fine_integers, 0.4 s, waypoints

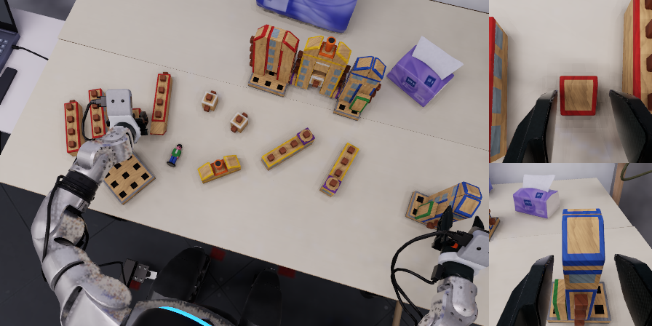R 408 -347 153, 96 3 -28, 3 -100 -1, 48. L 354 369 41, 63 35 -70, 49 -87 0, 41. Camera 137 -22 857, 26 12 -96, 43 -90 0
40820,-34707,15306,-24913,-331,-18749,4834,35358,36918,4073,-26379,-6882,-11183,4061

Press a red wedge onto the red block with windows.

40822,-34701,15301,-24908,-335,-18748,4968,36360,37879,1572,-26289,-6811,-11091,0
